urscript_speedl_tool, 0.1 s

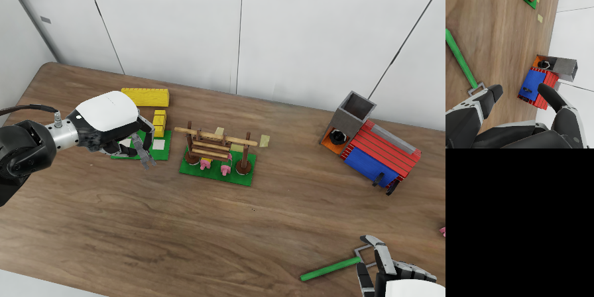R 247 591 108, -3 65 76, -1 -76 65, 45, tips -10 122 180, -8 188 174, -12 129 110, -34 125 105, -51 127 109. L -173 596 321, 24 95 -20, 85 -11 51, 13, tips 50 140 168, 46 174 162, 41 132 105, 62 129 97, 78 128 96. Camera 764, 0 88 48, 100 0 0

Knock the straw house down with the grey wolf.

speedl(in_tool([0.000, 0.000, 0.000, 0.00, 0.00, 0.00]), a=5) # right
rq_move(128) # right
set_thumb([0.000, 0.000, 0.000]) # right
set_index([0.000, 0.000, 0.000]) # right
set_middle([0.000, 0.000, 0.000]) # right
set_ring([0.000, 0.000, 0.000]) # right
set_little([0.000, 0.000, 0.000]) # right
speedl(in_tool([-0.087, -0.067, 0.073, 0.06, 0.22, 0.27]), a=5) # left
rq_move(249) # left
set_thumb([0.000, 0.000, 0.000]) # left
set_index([0.000, 0.000, 0.000]) # left
set_middle([0.000, 0.000, 0.000]) # left
set_ring([0.000, 0.000, 0.000]) # left
set_little([0.000, 0.000, 0.000]) # left
